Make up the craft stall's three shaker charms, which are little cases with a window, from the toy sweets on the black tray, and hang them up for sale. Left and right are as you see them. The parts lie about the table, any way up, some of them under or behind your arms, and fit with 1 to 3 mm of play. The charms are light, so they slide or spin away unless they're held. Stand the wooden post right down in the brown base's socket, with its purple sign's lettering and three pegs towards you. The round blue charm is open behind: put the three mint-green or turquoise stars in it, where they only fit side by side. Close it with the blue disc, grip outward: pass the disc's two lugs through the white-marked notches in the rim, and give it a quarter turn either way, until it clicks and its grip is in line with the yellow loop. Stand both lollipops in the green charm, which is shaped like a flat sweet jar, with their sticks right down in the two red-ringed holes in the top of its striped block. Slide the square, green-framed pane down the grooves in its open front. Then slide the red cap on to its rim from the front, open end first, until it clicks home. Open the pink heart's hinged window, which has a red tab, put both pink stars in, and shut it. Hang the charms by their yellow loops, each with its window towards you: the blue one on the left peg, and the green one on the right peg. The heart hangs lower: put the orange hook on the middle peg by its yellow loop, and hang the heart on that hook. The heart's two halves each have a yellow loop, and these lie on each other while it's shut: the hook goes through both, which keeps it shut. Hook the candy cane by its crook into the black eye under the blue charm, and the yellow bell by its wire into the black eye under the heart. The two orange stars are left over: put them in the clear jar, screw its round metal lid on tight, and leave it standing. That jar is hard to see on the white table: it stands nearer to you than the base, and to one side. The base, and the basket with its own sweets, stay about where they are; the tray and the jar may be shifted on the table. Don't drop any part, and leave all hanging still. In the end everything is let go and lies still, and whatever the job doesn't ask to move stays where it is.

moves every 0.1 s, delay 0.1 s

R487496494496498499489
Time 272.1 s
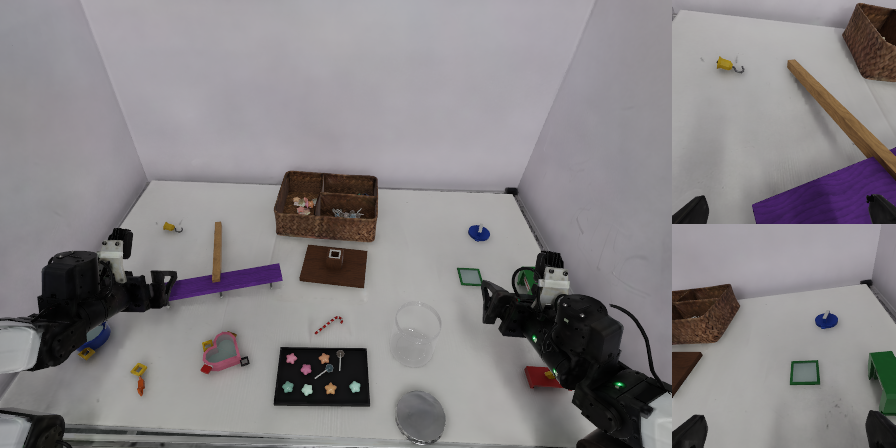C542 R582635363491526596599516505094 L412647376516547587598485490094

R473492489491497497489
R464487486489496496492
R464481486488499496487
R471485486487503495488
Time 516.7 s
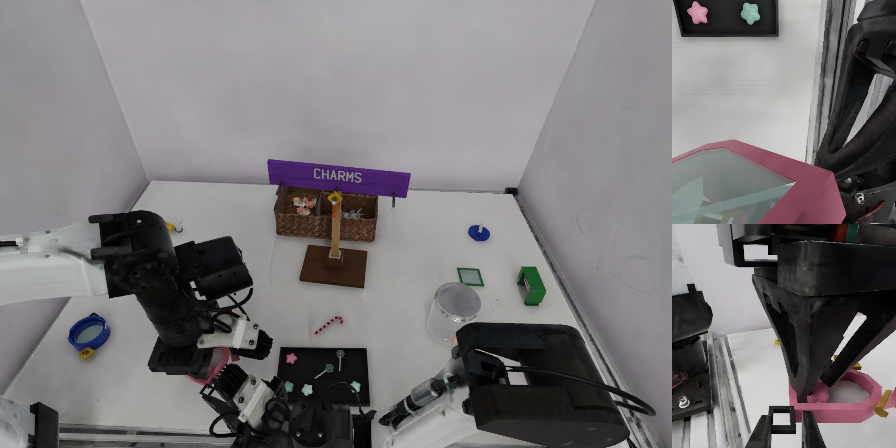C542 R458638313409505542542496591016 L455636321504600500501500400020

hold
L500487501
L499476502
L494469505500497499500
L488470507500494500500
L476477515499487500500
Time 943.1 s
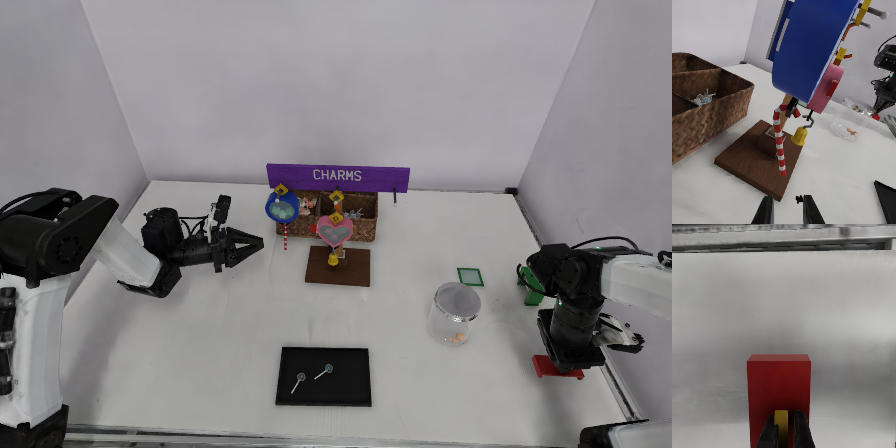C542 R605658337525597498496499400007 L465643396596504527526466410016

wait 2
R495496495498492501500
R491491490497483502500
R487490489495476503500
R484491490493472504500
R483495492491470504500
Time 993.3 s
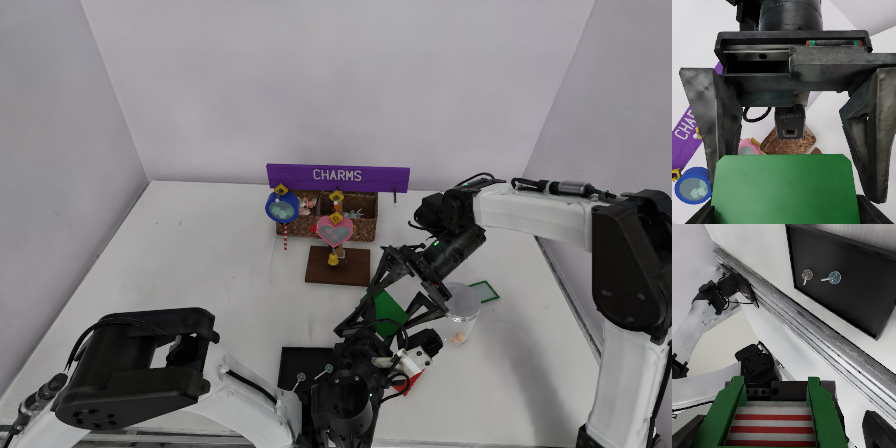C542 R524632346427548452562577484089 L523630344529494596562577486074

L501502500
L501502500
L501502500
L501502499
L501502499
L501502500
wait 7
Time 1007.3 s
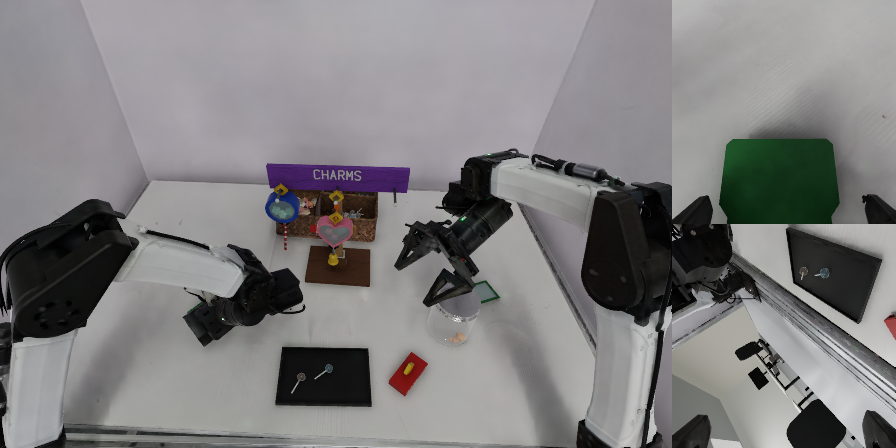C542 R535625354427548451561577484090 L443660366446569548565499576089

L504485489493513505500
L500493494492518507500
L499499498490523508500
L498505498489527510500
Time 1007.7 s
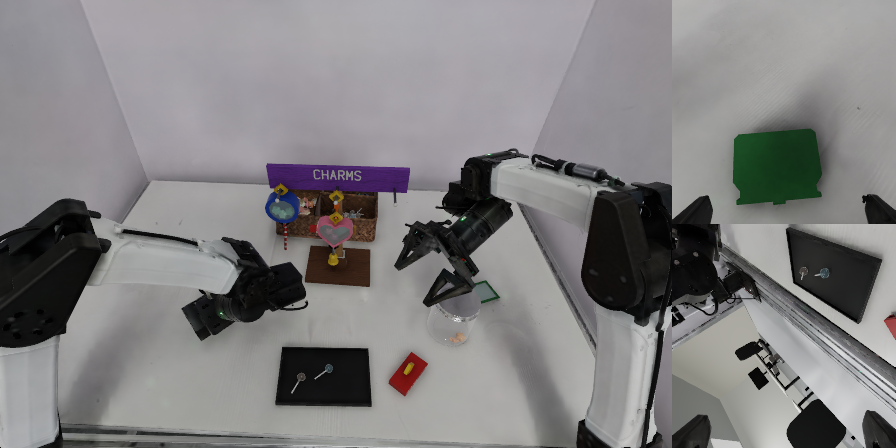C542 R535625354427548451561577484090 L444655364450570551573504568089

L500507500490528510500
L503507502490529509500
L504507503491530509500
L504507504491530508500
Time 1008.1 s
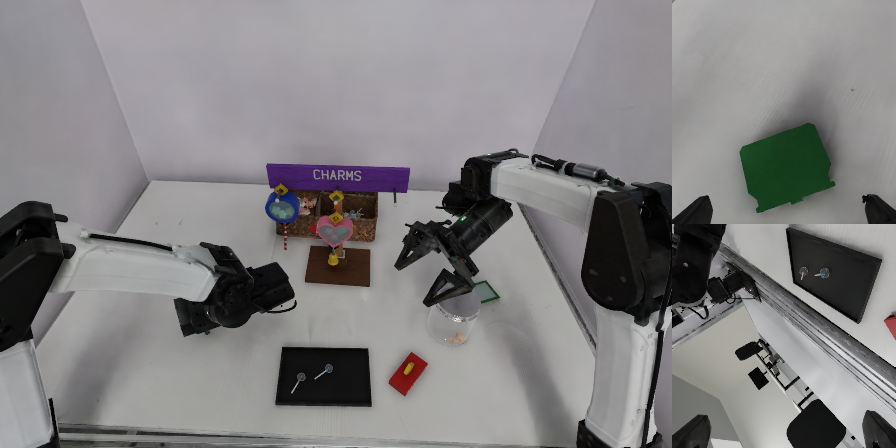C542 R535625354427548451561577484090 L443654364457570557587516547089

L504507504490530508500
L505508504490530508500
L506509504489530508500
L507510503489530507500
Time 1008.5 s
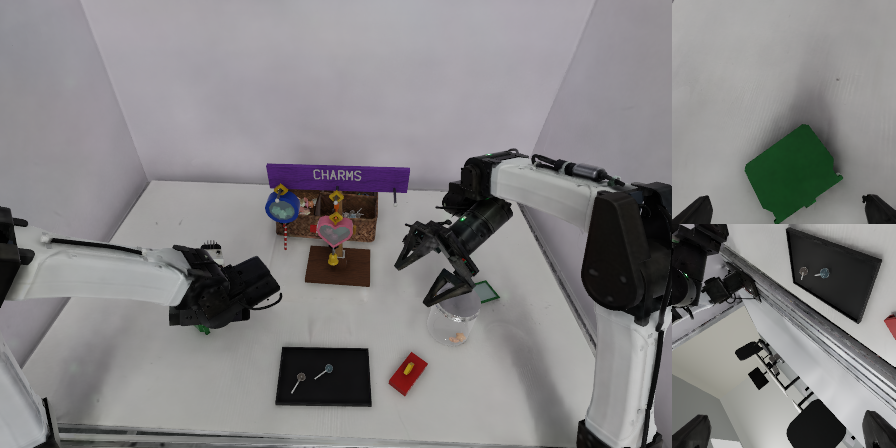C542 R535625354427548451561577484090 L441653365465572560593525525089

L507509503489531507500
L508509502490531507500
L508509502490531507500
L509509502490532507500
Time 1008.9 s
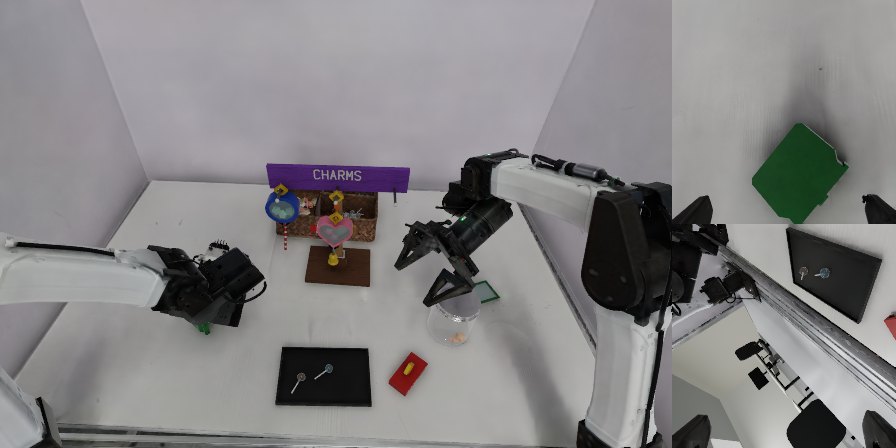C542 R535625354427548451561577484090 L440653366474575561594533499089

L509509502490532506500
L509509501490532506500
L510509500493525504500
L512509499495518501500
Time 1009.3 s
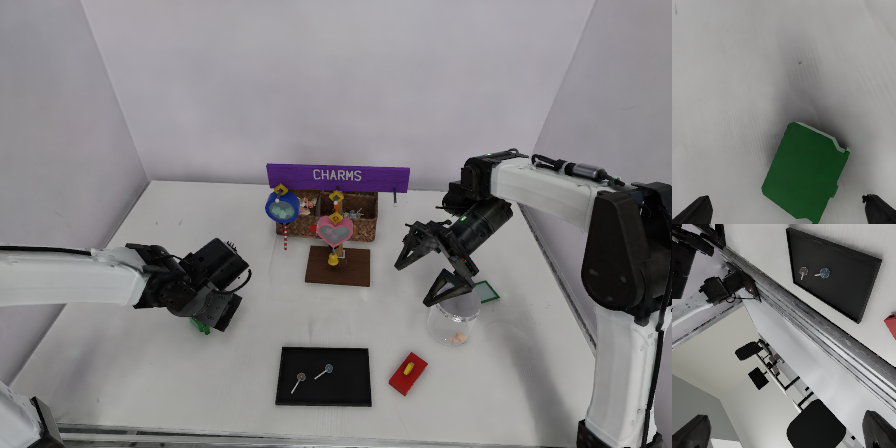C542 R535625354427548451561577484090 L439653367484579559587539471089

L512510499497511499500
L510510499498507498500
L509509500499505498500
L508509500499505497500
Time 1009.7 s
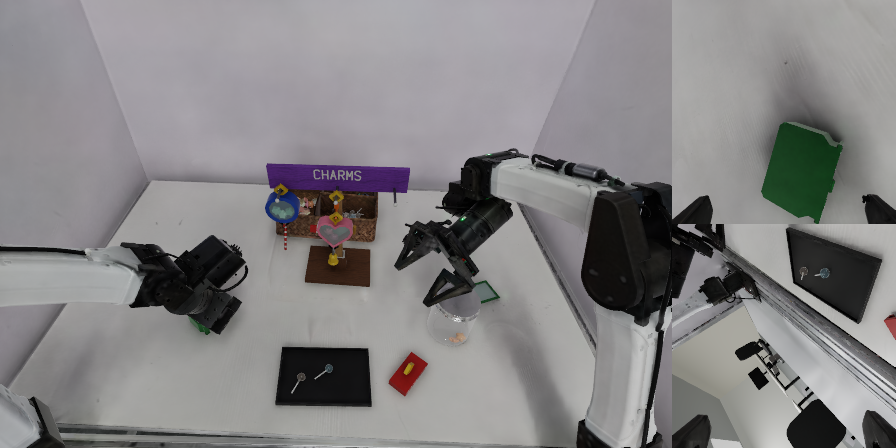C542 R535625354427548451561577484090 L440653366486580558584540464089

L507508500499504498500
L506506500499502498500
L504503502
L502503501
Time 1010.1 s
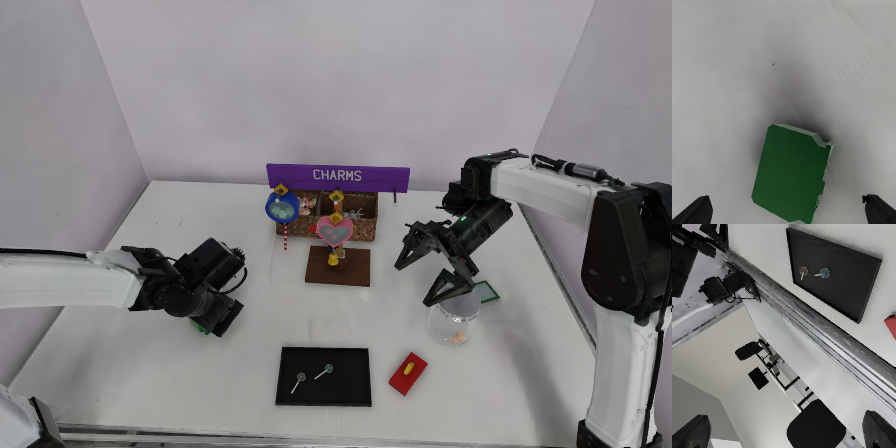C542 R535625354427548451561577484090 L442655366490581558584538461089

L500503500
L499503500
L498503499
L499502500
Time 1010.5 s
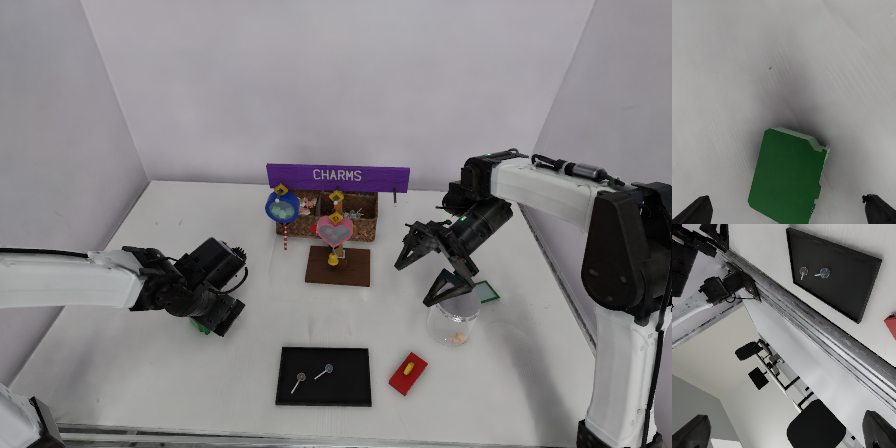C542 R535625354427548451561577484090 L443655366491581558584537461089

hold
hold
hold
L499498501498507502500
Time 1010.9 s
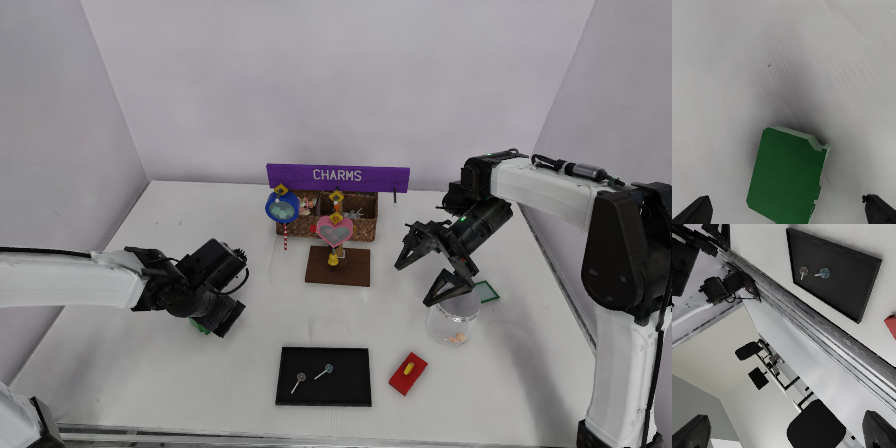C542 R535625354427548451561577484090 L442656366490581557584538461089

L498498501496514504500
L498498501494521506500
L500496501493526507500
L502494500493529507500
